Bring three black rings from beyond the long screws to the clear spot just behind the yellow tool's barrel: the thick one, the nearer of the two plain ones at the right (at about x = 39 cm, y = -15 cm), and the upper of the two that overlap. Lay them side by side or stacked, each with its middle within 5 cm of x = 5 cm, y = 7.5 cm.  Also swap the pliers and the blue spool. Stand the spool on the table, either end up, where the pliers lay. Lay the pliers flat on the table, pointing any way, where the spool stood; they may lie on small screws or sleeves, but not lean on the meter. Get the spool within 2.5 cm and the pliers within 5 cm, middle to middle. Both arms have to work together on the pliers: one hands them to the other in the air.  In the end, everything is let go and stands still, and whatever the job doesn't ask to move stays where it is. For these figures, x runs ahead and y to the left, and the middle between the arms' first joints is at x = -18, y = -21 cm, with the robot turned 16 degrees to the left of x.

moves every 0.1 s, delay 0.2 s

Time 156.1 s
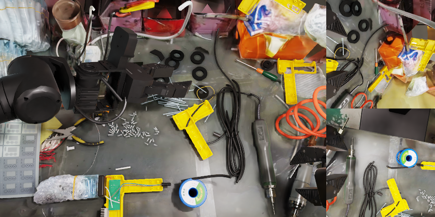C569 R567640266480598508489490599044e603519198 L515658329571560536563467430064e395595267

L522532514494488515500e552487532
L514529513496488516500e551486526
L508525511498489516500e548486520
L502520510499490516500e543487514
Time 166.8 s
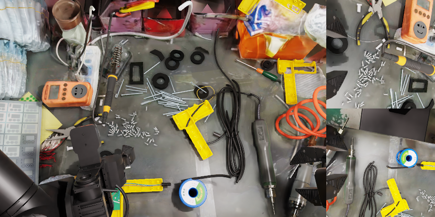C569 R567640266480598508489490599044e603519198 L467679286491589545598500520064e410584279

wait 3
L505500504501501499500e498501499
L517501513504505497500e498506499
L533501526507509495500e498513499
L544500537511512494500e498519498
L550497546514513494500e497525497
L546496552515512495500e497527495
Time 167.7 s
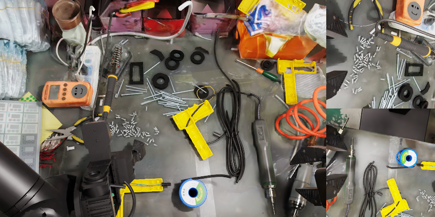C569 R567640266480598508489490599044e603519198 L474679291498587550599496512064e410586279

L539493558516511497500e496527494
L527494560516509501500e496527492
L514495559515505503500e496526491
L502498555512502505500e496523491
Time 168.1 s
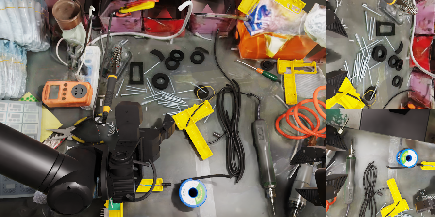C569 R567640266480598508489490599044e603519198 L496677313517571568599489487064e408598277

L493501548509501506500e496519491
L489502538506500505500e496513493
L490503523503499503500e497508495
L494501509e499504498
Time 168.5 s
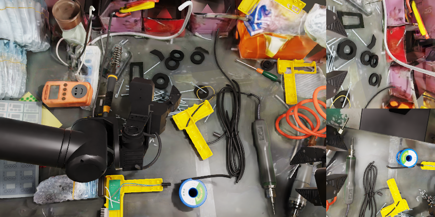C569 R567640266480598508489490599044e603519198 L498676333517560578598498481064e407606274

L497501502
L498501501
hold
hold
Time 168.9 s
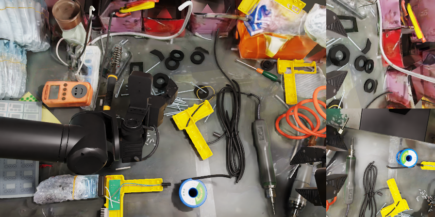C569 R567640266480598508489490599044e603519198 L497676337515559579598500481064e406608273

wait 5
L502503505
L504507510500501500500
L505508511499502500500
L504508511
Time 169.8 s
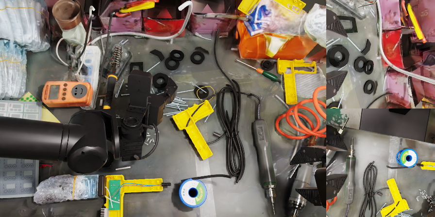C569 R567640266480598508489490599044e603519198 L497677339515559579598500481064e407608273

L504507511499502501500
L504504506
L502504505
L504506505
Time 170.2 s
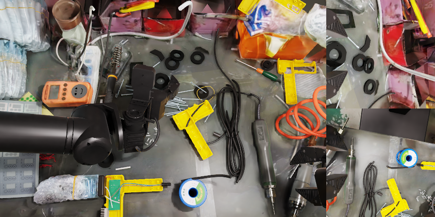C569 R567640266480598508489490599044e603519198 L498681343517561578598500479064e409608274

L503507504
L502506502
L501506500
L501505499
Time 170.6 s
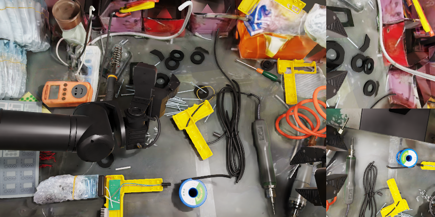C569 R567640266480598508489490599044e603519198 L499683345517561578598501478064e410609275

L502503499
L502501499500501499460
L502500499500501499460
L499501499500500500460
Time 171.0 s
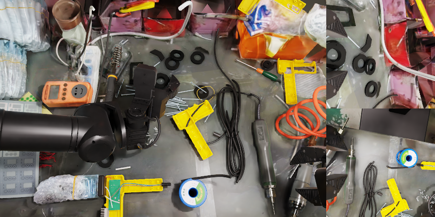C569 R567640266480598508489490599044e603519198 L499685345517560578598500478059e411610275

L500501499500500500460
L500501499500499500460
L500500500500499500460
L501494499
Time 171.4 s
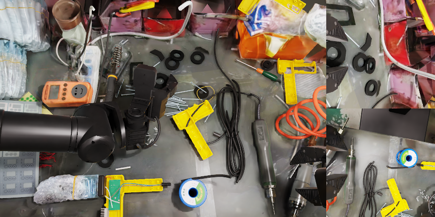C569 R567640266480598508489490599044e603519198 L499685345518560578597500477049e410610275

L501489498
L501484498
L500484497
L501484495
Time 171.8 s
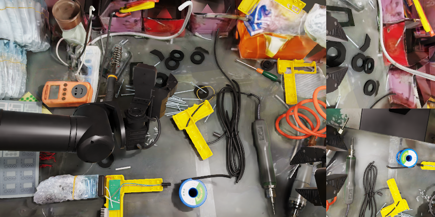C569 R567640266480598508489490599044e603519198 L499683344517560578598500478049e410609275

L501490496
L501496499
hold
hold
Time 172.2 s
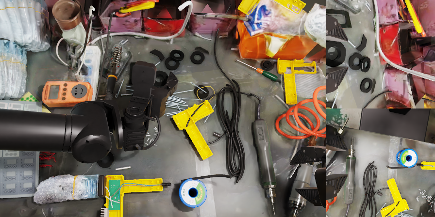C569 R567640266480598508489490599044e603519198 L499678343517560578598500478049e408607275

hold
L499500494500501501490e498498499
L494501478501501502490e494498496
L487502456502501504490e488499493
L483502437502500503490e485499489
L482497426e483499487
